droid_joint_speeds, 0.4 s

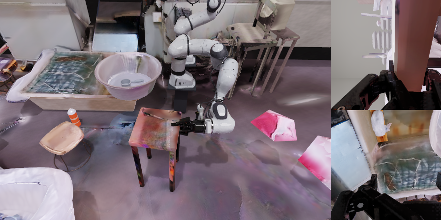R joints -6 -63 -6 -161 0 127 -10, 348 -248 714, 49 1 -87, 4 100 4, 88. L joints -21 -81 114 -88 -22 111 23, -7 857 506, 99 16 2, 2 0 -100, 38. Camera -31 1610 1371, 7 -71 -70, -99 -10 1

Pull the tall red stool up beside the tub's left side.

[0.00, 0.00, 0.00, 0.00, 0.00, 0.00, 0.00, 0.00, -0.03, 0.05, 0.05, 0.00, -0.08, -0.02, 0.05, 1.00]
